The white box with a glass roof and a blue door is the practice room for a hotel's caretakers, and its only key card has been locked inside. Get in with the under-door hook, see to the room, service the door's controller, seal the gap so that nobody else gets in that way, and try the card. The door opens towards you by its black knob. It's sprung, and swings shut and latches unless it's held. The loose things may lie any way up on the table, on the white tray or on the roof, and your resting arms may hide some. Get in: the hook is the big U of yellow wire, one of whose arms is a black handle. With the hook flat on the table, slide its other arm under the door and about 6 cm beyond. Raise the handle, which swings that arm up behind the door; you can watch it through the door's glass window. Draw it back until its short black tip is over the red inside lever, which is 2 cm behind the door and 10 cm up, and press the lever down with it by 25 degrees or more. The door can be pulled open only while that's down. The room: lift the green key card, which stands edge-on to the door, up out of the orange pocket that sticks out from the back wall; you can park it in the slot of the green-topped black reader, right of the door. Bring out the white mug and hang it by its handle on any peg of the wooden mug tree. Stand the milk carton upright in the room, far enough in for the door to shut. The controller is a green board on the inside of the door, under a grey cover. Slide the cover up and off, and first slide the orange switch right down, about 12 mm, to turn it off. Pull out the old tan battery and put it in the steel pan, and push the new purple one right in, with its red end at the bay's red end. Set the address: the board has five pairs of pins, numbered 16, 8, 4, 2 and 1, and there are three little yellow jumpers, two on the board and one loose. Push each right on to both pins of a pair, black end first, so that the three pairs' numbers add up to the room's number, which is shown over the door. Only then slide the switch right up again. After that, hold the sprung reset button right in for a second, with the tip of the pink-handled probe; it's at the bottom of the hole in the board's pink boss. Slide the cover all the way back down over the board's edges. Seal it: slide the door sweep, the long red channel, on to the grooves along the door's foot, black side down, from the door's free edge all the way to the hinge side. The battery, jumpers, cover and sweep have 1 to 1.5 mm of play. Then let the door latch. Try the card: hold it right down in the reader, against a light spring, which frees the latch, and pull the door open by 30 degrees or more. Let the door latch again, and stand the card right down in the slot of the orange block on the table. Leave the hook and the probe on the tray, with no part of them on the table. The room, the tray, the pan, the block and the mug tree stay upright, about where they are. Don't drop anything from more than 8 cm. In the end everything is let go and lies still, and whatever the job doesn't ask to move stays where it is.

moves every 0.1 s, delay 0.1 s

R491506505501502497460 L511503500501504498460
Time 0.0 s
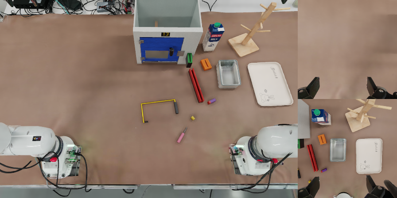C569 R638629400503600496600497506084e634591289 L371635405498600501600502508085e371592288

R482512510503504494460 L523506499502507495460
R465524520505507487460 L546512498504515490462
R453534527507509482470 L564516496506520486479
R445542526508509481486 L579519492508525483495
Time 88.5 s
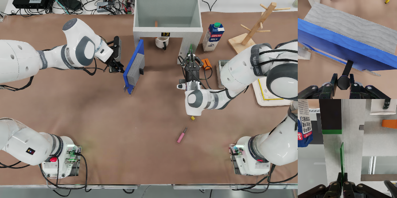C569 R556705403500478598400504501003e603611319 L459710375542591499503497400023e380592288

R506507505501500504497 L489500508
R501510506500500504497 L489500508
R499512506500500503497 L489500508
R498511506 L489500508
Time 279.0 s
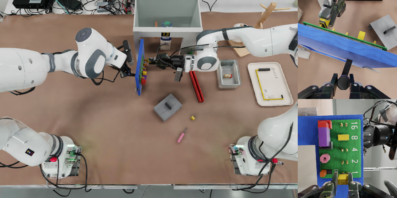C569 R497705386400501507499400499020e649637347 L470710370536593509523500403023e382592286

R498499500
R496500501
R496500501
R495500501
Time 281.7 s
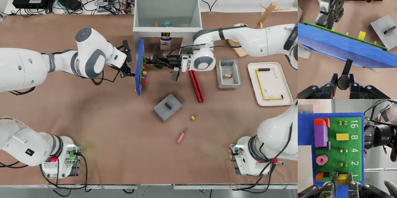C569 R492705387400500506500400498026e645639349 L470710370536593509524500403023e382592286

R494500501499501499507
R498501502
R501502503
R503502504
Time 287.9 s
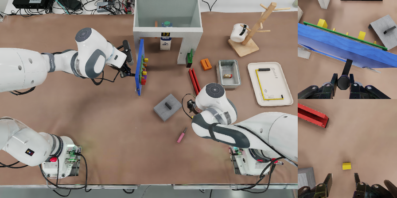C569 R560744319499600500560500420043e612596253 L470710370536593509524500403023e382592286

R512503505
R510502504
R507501503
R504500502
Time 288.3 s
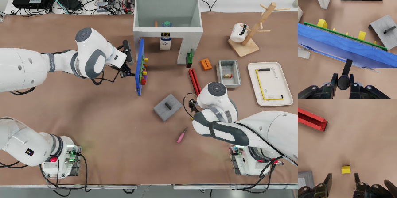C569 R562744320499600499559500420043e612596253 L470710370536593509524500403023e382592286

R503500502
R503499502
R503499502
R503499502
R503499502
R503499502
R503499502
R503499502
R502499502
R501499501
hold
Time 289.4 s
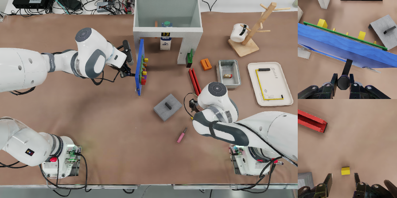C569 R563744320499600499559500420043e612596253 L470710370536593509524500403023e382592286

hold
hold
hold
R499506497500497499500
R498512495500494500500
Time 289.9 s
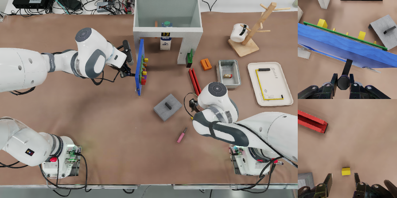C569 R563744320500600500560500420043e611597253 L470710370536593509524500403023e382592286

R497517495500494500500
R497520495499495501500
R495521494498496501500
R493519494496497502500e491493546
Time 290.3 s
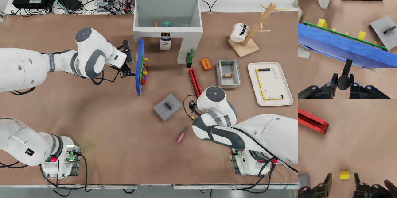C569 R564749320502600504564502423043e608597255 L470710370536593509524500403023e382592286

R491517494495498503500
R489513495495499503500
R486509496496499504500
R484506496496499505500
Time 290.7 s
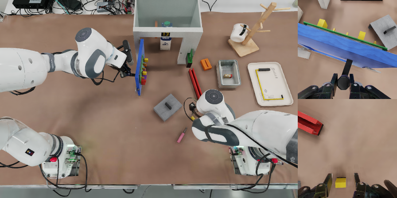C569 R566754320504600503564500423043e604597260 L470710370536593509524500403023e382592286

R481503496497498505500
R480502496497499505500e499498519
R479500496497499505500
R478499497497499506500
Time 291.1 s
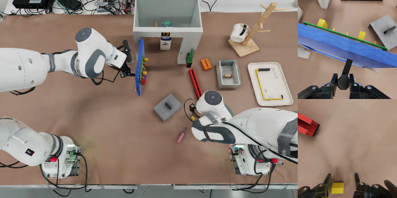C569 R567757319505600502565499424043e602598263 L470710370536593509524500403023e382592286

R479498499498500506500
R480498500498500506500
R480497501498500505500
R479497501498500505500e500499507
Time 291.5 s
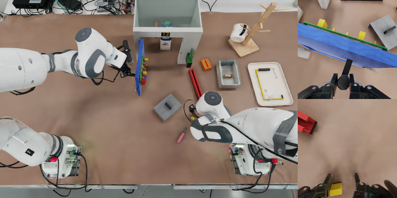C569 R567759318504600501565498424043e600599264 L470710370536593509524500403023e382592286

R479496501499500505500
R479496502499500505500
R480495502499500504500
R481495503500500504500
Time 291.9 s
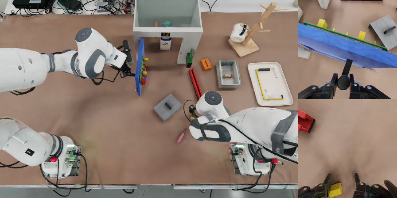C569 R567760318503600500565498424043e600599265 L470710370536593509524500403023e382592286

R481494504500500504500
R481494504500500504500
R481494504500500504500
R481494504500500504500
R481494504500500504500
R483495503500500503500
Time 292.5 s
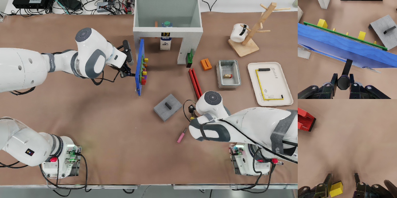C569 R566759318502600500565499424043e599599265 L470710370536593509524500403023e382592286

R488496502
R494498500
R498499499
hold
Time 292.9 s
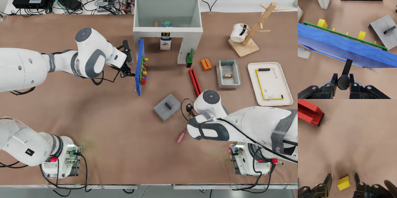C569 R562758319500600501565501424043e599599265 L470710370536593509524500403023e382592286

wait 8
R500500498499496501500
R499500498499492501500
R499499497499489500500
R498499497499488501500
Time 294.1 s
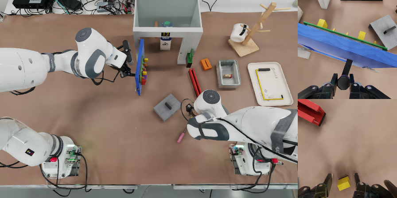C569 R562758319500600501568500426043e599599266 L470710370536593509524500403023e382592286

R498499496499487501500
R498499496499486501500
R498499497499486501500e505497505
R498498497500486501500e505497505
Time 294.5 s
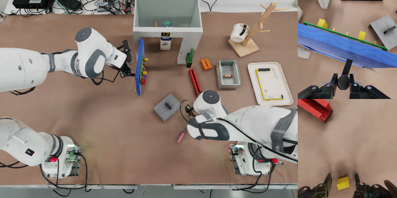C569 R562759319500600500576500435043e599599266 L470710370536593509524500403023e382592286

R498498497500486501500
R497498497500487500500
R497498497500487500500
R497499497500487501500
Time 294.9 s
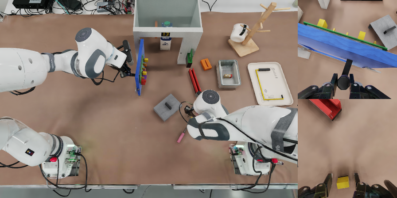C569 R562759319501600500583500444043e599599266 L470710370536593509524500403023e382592286

R498499496500488501500
R498499496500489501500
R498498498500492501500
R499498498500494501500
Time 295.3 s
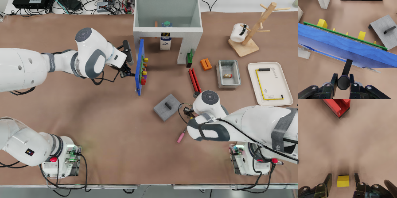C569 R561759318501600500588499453043e599599266 L470710370536593509524500403023e382592286

R499498499500496501500
R499498499
hold
hold
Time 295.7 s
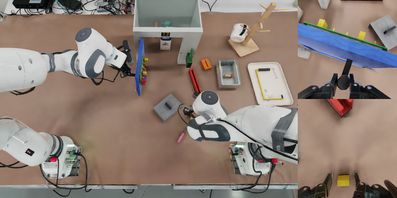C569 R561759318501600500589499455043e600599267 L470710370536593509524500403023e382592286

hold
hold
hold
R501499498
R503500498
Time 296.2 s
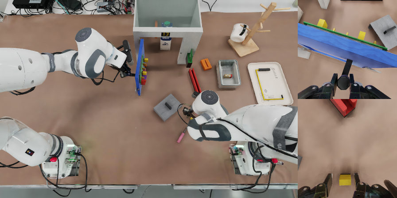C569 R560758318500600500590500457043e600598267 L470710370536593509524500403023e382592286

R504501498
R504501499
R504502499
R504502500
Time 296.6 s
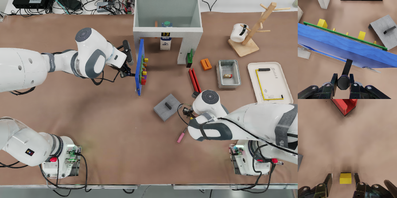C569 R560758318499600500590500457043e601598269 L470710370536593509524500403023e382592286

R504502500
R504502500501500499460
R504502499501500499460
R504502499501500499460
R504502499501500499474
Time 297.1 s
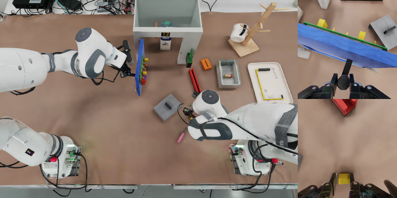C569 R560758318499600500590501457023e601598269 L470710370536593509524500403023e382592286

R504502499500500499479
R504502499500500499479
R504502499500500499479
R504502499
R504502499
R504502499
R504502499
R504496499
R504490499
